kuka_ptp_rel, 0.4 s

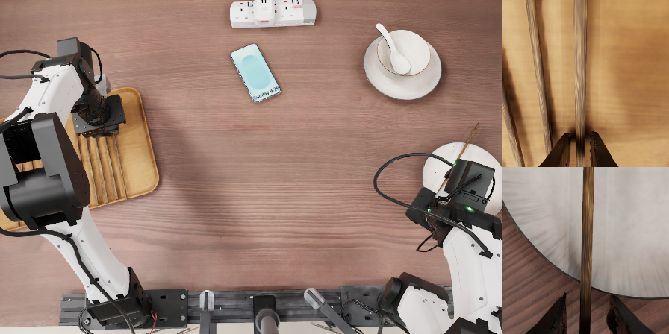R joints -23 62 24 -33 3 10, 186 -339 31, 27 -19 -94, -57 -82 0, 23. L joints 11 121 85 -55 1 -3, 378 333 16, -2 -2 -100, 27 -96 1, 14. Camera 16 18 889, 30 1 -95, -1 -100 -1

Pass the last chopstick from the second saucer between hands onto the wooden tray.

R: GRIP(0.0)
L: GRIP(13.9)
